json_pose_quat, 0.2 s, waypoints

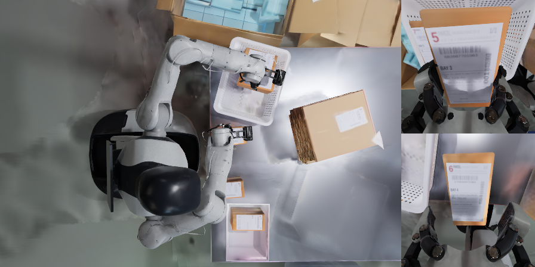R 337 141 181, 26 2 -97, 8 -100 0, 118. L 461 417 263, 22 -6 -97, -28 -96 0, 90. Camera 185 220 2000, 0 -3 -100, 100 -1 0
{"right": {"position": [0.337, 0.141, 0.181], "rotation": [0.005, -0.991, -0.037, -0.132], "gripper": 0.118}, "left": {"position": [0.461, 0.417, 0.263], "rotation": [0.015, 0.984, -0.142, 0.112], "gripper": 0.090}}

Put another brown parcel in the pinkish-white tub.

{"right": {"position": [0.338, 0.139, 0.170], "rotation": [0.001, -0.991, -0.025, -0.133]}, "left": {"position": [0.459, 0.419, 0.235], "rotation": [0.014, 0.985, -0.137, 0.106], "gripper": 0.051}}
